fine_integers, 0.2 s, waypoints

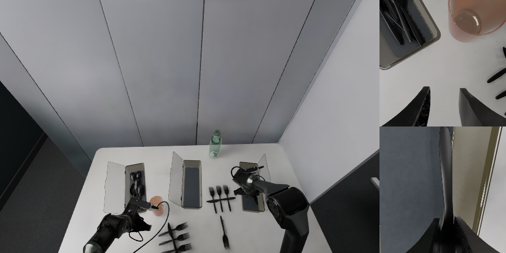R 309 -317 61, 1 -49 -87, -5 -87 49, 12. L 189 245 128, 33 -9 -94, -27 -96 0, 26. Camera -62 36 976, 68 -4 -73, -5 -100 1
30850,-31702,6051,26235,-550,355,1207,18919,24460,12789,30232,-4183,5257,2568

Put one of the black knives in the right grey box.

30693,-31394,4486,26291,-287,329,2368,18886,24434,12846,30291,-3957,5160,2656
